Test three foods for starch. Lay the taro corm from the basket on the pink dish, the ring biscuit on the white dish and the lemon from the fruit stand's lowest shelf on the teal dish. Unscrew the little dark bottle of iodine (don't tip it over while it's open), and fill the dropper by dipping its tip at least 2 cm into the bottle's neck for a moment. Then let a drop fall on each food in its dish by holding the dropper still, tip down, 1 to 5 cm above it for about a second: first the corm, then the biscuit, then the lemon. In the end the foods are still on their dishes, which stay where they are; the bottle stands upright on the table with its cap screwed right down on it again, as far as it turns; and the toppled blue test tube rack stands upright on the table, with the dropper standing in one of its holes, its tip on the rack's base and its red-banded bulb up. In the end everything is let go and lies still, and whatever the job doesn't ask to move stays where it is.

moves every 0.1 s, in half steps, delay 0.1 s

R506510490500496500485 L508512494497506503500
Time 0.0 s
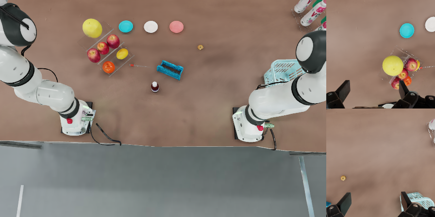C575 R633673450504600505599496487088e630627328 L383674461498600494597501478087e372630350

R513520479500490503485 L516526488496510507500
R523536464500484503488 L527544478492516512500
R528542456502480504500 L531552477494520513500
R528548453502480504500 L531554474493522515500
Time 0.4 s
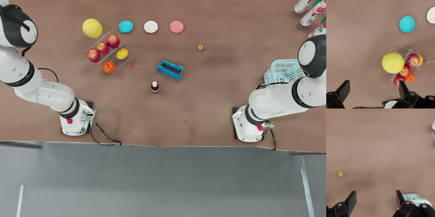C575 R637679444503600505600497498072e630626322 L388682458490599489594506467087e373630349

R528546453502480504500 L531556474493522515500
R528546456500478506500 L531554474493522515500
R528546456500478506500 L532554475493522515500
R528546456502480504500 L531554474493520515500
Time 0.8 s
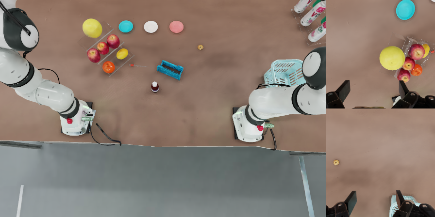C575 R643689435498600505599501514072e631625312 L395694452478596486586513451087e376629348

R527544454502480504500 L532554475493520515500
R525544453502478504500 L530556478493522515500
R529546454502480504500 L531556477493522515500
R528546456502480504500 L532554475493522515500
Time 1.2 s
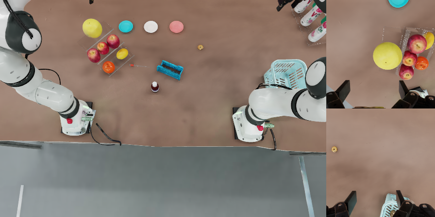C575 R649698425495600505596503529072e632626304 L402705447465592484576518437087e379630349

R528546456500478503500 L531552477491522513500
R529544454500478503500 L532554478493522515500
R529544454502480504500 L532556478493522515500
R529544454502480504500 L534556476493522515500
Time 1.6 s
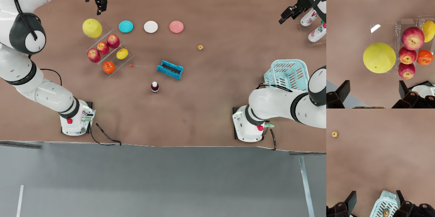C575 R655707416492600503590506544072e633627297 L409717441453587485562520424087e383631351

R531546455500480503500 L532554478491520513500
R528546456500480503500 L531552479491522513500
R528546456502478504500 L532554478493522515500
R529544454502478504500 L534554476493522515500
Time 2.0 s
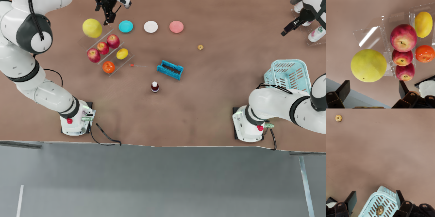C575 R661717407488599502582508557072e634629291 L416728436442581488547520414087e388634354

R529544454500480503500 L534554476493522515500
R528544456500480503500 L531554479493522515500
R529544454502480504500 L532552478493522515500
R531546455502480504500 L532552478491520513500
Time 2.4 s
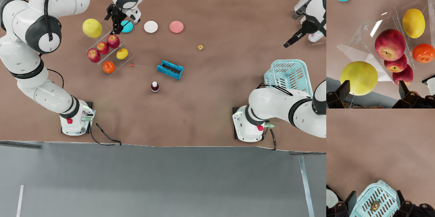C575 R667726397485599500572511569072e636630287 L423739431433574493530519406087e395638358

R531546455500478503500 L532552478491520513500
R528546456500478503500 L534552479493522515500
R529544454502480504500 L535552478493522515500
R529544454502480504500 L534552476493522515500
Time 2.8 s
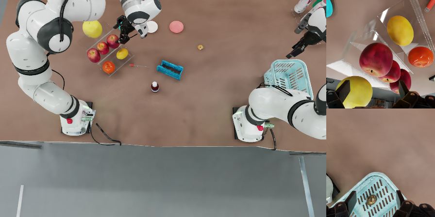C575 R673735387483598497560513579072e637631285 L431751425425566500513515402087e402643362

R529544454500478503500 L534550479493522515500
R530544457500478503500 L534550479493522515500
R530546457500480503500 L535552478493522515500
R531546455500480503500 L534552479491520513500
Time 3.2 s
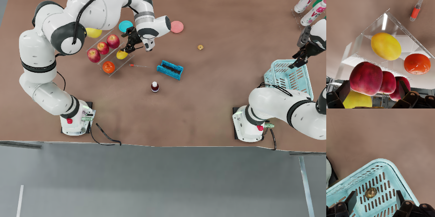C575 R679744378481598494546514588072e638632284 L438762420419558509495509401087e411651364

R531546455500480503500 L534552479490520515500
R519528475502488501500 L522528490495512509500
R517524478502490501500 L519524490498512509500
R514524478500486503500 L518522492496512507500
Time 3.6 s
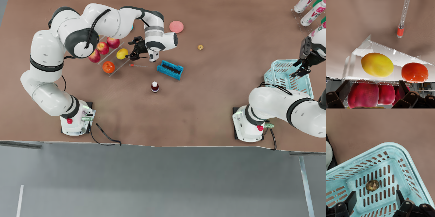C575 R683751371481598492536514592072e639632284 L443770417417553515484503401087e419659366

R519530469500488503500 L522534484495514509500
R513518485500494500500 L516524490498508506500
R508514488500494500500 L504502501
R508514488500492500500 L498492506
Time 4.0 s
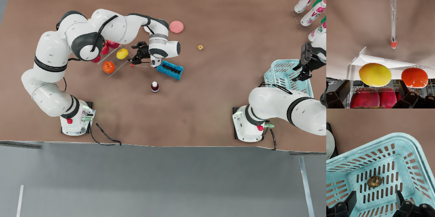C575 R685755367480597491529515594072e640632285 L446775415416550520478501403087e422662366

R512516486502494501500 L497496500
R509512489502494501500
R508510488
R506510490500496500500
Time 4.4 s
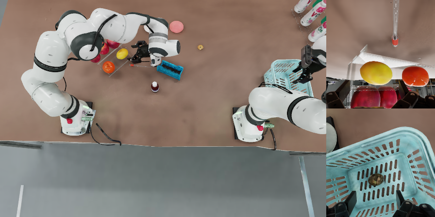C575 R687758364479597490525515596072e641631286 L446774415416550520478500403087e422662366

R508512491500496500500
R508512491500496500500
R505508494
hold
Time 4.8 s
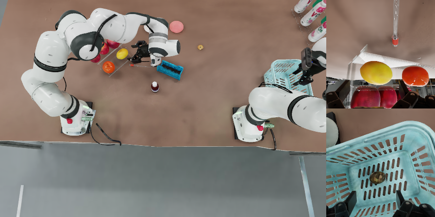C575 R688759363479597490523515596072e641631287 L446774415416550520478500403087e421661366

hold
hold
R500514494
R499526489
R494548489
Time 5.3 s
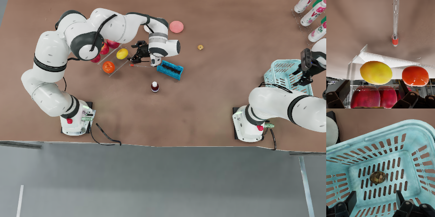C575 R688762362479597490523515596072e642631289 L446774415416550520478500403087e421661366

R491560492
R486568495 L496502505500492500500
R487568497 L492504506500484500500
R487566497 L472518510497484500500
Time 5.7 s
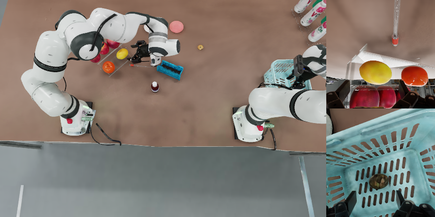C575 R685775360479597490523515596072e645629299 L445774415415550515483501401087e421662367

R488566495 L457530510499492502500
R488560495 L449534506
R490554496 L455528509
R493540499 L467518508
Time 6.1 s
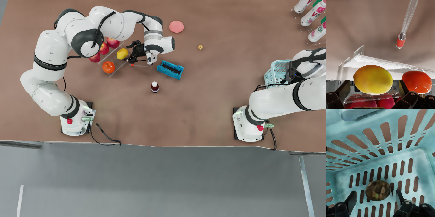C575 R683787358479597490523515596072e647627315 L435780417414549511487500401087e419663370

R494532500 L473516506
R494522500 L482514506
R497518497 L486510504
R498512499 L490506505
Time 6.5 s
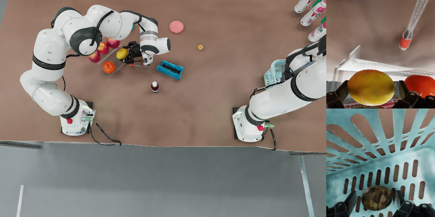C575 R682792358479597489523515596072e645628329 L431783418414549511487500401087e418662370

R499510502 L492506503
R500506503 L496504505
L499502504
R502500501500500500460 L502500504500500500460
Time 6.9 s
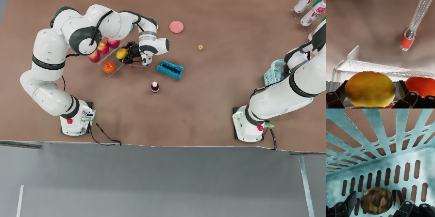C575 R682794358479597489523515596072e644629334 L430783418414549512487500401087e417662371

R500500500500500500460 L500500503500500500460
R500500500500500500460 L500502503500500500460
R498500499499500502460 L499502502500500500460
R497502495499500502460 L500502500500500500460
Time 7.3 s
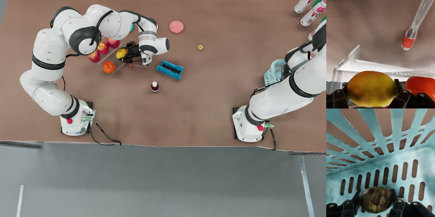C575 R682793359480597490523515596054e644629334 L430783418414549512487500401073e417662371

R497502495499500502460 L502502501500500500460
R498502496497500500460 L502502501500500500460
R498502496
R498502496
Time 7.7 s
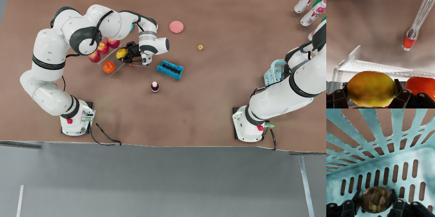C575 R682793358479597490523515596054e644629334 L430783418414549512487500401073e417662371

R498502496
R498502496
R501482498 L508494497
R506462500 L515488495
R511438509 L525478490
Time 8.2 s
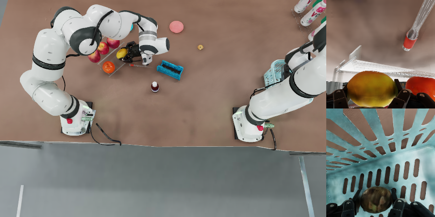C575 R682791358480597488522517596054e645629325 L431783418414550512487500401073e418662370

R518426507e523504324 L527472487
R520428504 L527470487
R516420512 L526454488
R518408513 L527436487
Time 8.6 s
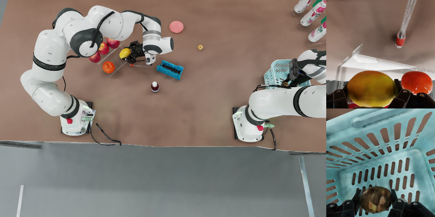C575 R685776360479597489523516596054e648630296 L437778416414550512487500401072e419660368

R525394511 L523412488
R523394507 L518404489
R515426507 L505442494
R509452508 L498482496
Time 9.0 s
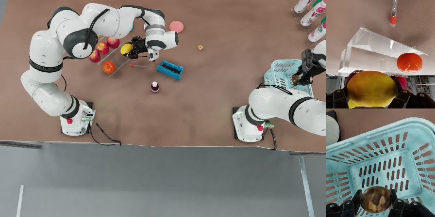C575 R690756362479597489523516596054e644633283 L442761414414550512487500401072e417656364

R505472504 L494508498
R505474504
R505476504 L499492502
R503482503 L498492499
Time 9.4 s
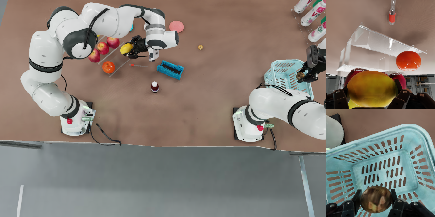C575 R691751363479597489523516596054e643634281 L441762414414550511487500401072e417655364

R503482503 L497496497
R503482503
R503482503
R503484503
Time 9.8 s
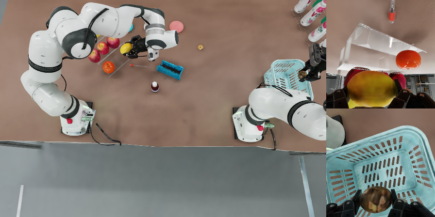C575 R691749363479597489523516596054e642634280 L441762414414550511487500401072e417655364

R500490503
R502494501
hold
hold
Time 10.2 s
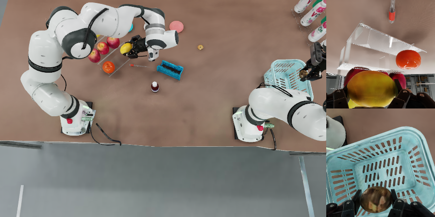C575 R692748363479597489523516596054e642634279 L441762414414549512487500401072e417655364

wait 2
R486498509
R473498519
R453498533
R443498541501502498490
R440498541
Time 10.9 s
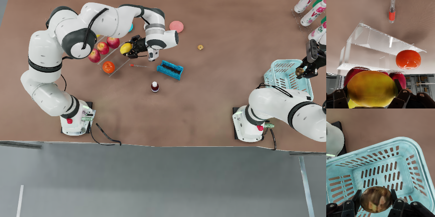C575 R683747369479597489523516596054e643634279 L441762414414549512487500401072e417655364

R442498539502504501490
R443498541
R443496544500502500490
R442498542500504497490
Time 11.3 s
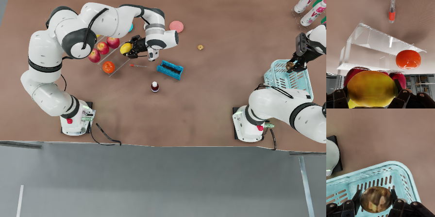C575 R671746377478597490525516596054e643634280 L441762414414549512487500401072e417655364

R442498542
R442498539
R443498541500502500490
R442498542500504500490
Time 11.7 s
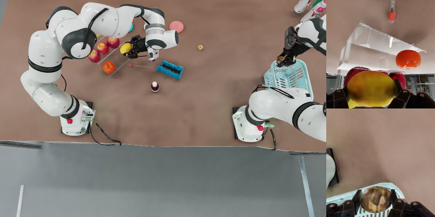C575 R659745385479597490527515595054e645633284 L441762414414549512487500401072e417655364

R443498544
R443496544
R443496544500504500490
R443496541
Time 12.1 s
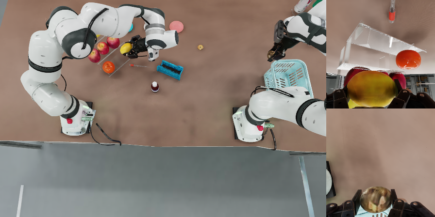C575 R647744393479597490529516595054e645631290 L441762414414549512487500401072e417655364

R443496541
R442494542500502500490
R443494544500504500490
R443496544
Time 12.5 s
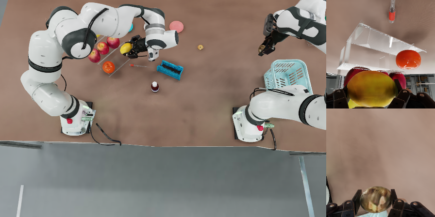C575 R635743401479597491530516594054e645629298 L441762414414549512487500401072e417655364

R443496544500504500490
R442496542
R442496542
R442498542500502500490
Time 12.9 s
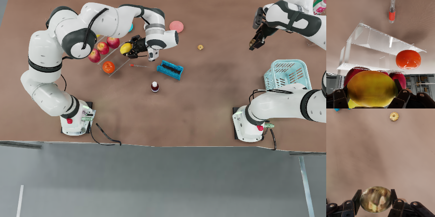C575 R623742410478597491532516594054e642627306 L441762414414549512487500401072e417655364

R443498544
R443498544500504500490
R443498544
R442500542
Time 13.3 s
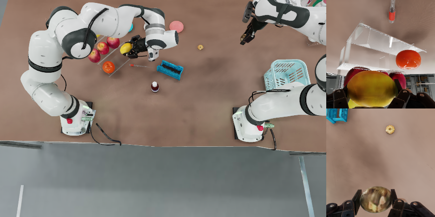C575 R611742418478597491533516593054e638626315 L441762414414549512487500401072e417655364

R442502542500504500490
R443502544
R443502544
R442502542500502500490 L498478514500506500490
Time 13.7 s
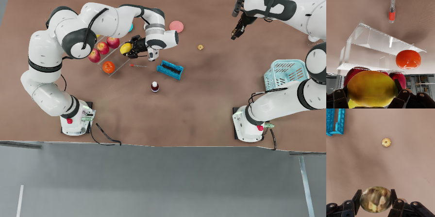C575 R599742426478597492535516592054e632626324 L441762414414549512487500401072e416654363

R442504542 L498456527500510500490
R452504537500504500490 L494438537498514499490
R461504532 L493440539498514499490
R465504528 L493444539500516500490
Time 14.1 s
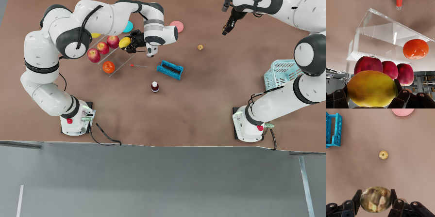C575 R588743433478597492537516592054e626627331 L440751421415550519478500402072e413650361

R476502519 L497468524500510500490
R465504525501502498490 L495474530500510500490
R454504534 L492476549500514500490
R438506544500502500490 L489464562500516500490
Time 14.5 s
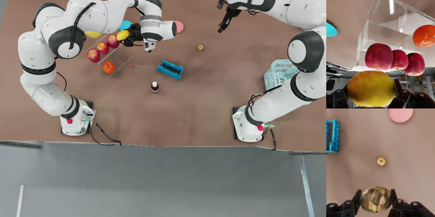C575 R581743438478597493537515592054e622629337 L439744429417549527469501405072e409646359

R439510545500504500490 L489468562498514499490
R445506545 L492482564498514499490
R443504541 L491492569500514500490
R443508541500502500490 L491494569500514500490
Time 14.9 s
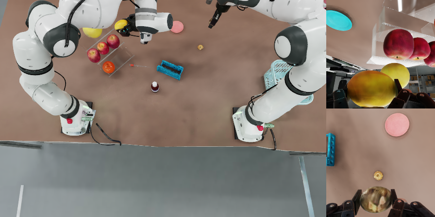C575 R568745447478597493539515591054e615633345 L437739442421550535460500408072e406644360

R445512542500504500490 L492494567500516500490
R445516542 L491502569500516500490
R443518541498502499490 L488506569500514500490
R446524541498504499490 L491516569499514502490
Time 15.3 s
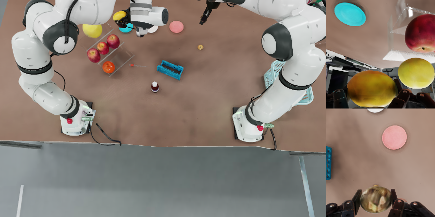C575 R557748455478597494541515590054e608638353 L435739456425550543450501413072e404645362

R446526541 L493520569499514502490
R449530538500502500490 L495530564500516500490
R449534538500504500490 L493536560498516499490
R452538537 L495548549500516500490
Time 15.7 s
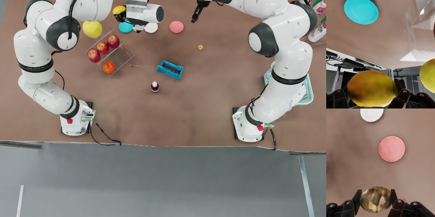C575 R546754462478597494543516589054e601647361 L433744469430550551441500419072e403647367

R453542536e479546543 L494556543500516500490
R454544534500502500490e482548542 L498564533500516500490
R459546535 L498564527501514498490
R459548535500504500490 L499564526501514498490
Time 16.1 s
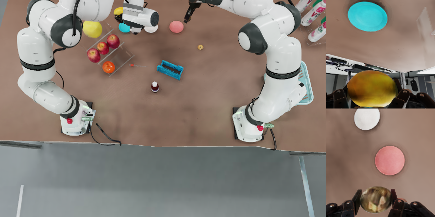C575 R537763469477597494544516588054e596656369 L432756476436550558433500426072e404651371

R455548533 L499566526500514500490
R458548533 L497564524500514500490
R458548533501502498490 L496564526500514500490
R462554528 L499566520503512500490
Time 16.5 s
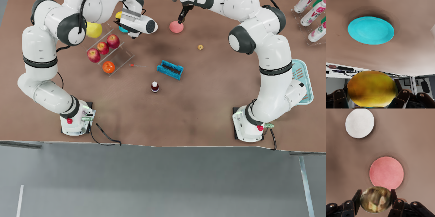C575 R528774475477597494546516588054e592668375 L432770480442551564425499433072e405656376

R468556522500504500490 L498564517503510500490
R483536514 L502540513500506500490
R491528511 L502530510
R493528508 L502526507
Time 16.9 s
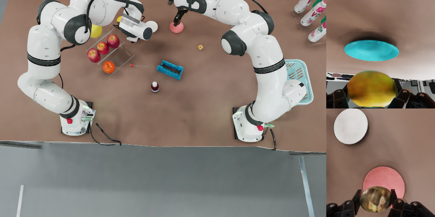C575 R524782478477597495547516587054e589678379 L431779482445550567423500437072e406661379

R492538506 L499538504
R493526508 L500524506
R496514505 L503514505
R499512504 L505512504
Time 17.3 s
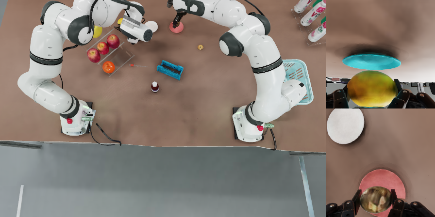C575 R523787478477597495547516587054e588682380 L431785482445551567423500437072e407664381

R500520503 L500520503
R499516504 L500514506
R497512503 L502510504
R499512502 L502512504
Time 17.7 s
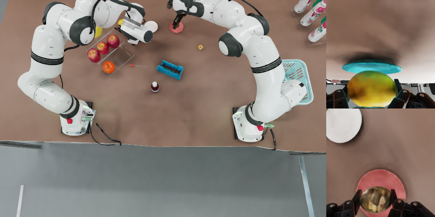C575 R523790478477597494547516587054e588684381 L431787482445551567423500437072e408666382

R499514502 L500514503
R497512503 L500512503
R497508503 L502508504
R500506503 L502504504
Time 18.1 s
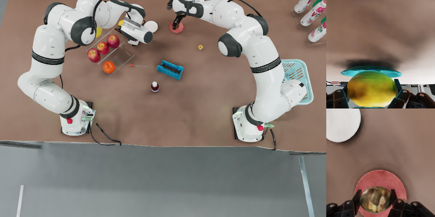C575 R523793478477597494547516587054e588685381 L431790482445551567423500437072e408667382

R500504503 L502504504
R499500502503498500514 L502500504502500501515
R499500502503498500511 L500502503502500501515
R500502500500500500511 L500502503502500501515
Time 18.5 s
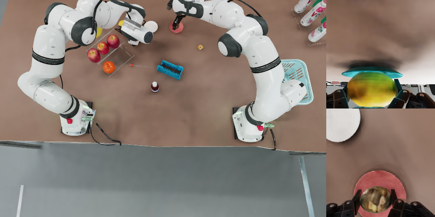C575 R522793478477597495547516587059e588685381 L431790482445550567423500437077e409667382

R502502501500500500506 L500502503500500500510
hold
hold
hold
